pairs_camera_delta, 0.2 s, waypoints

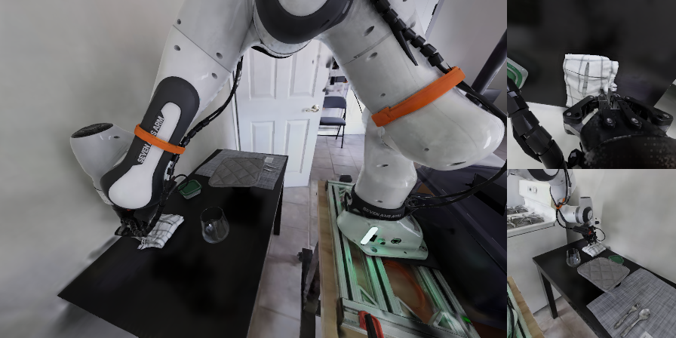R -351 201 513, -9 82 56, -12 55 -83, 9. Camera 481, -4 -84 -54

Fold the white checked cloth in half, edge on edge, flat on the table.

position x=+0 y=+0 z=+1 grip=-5
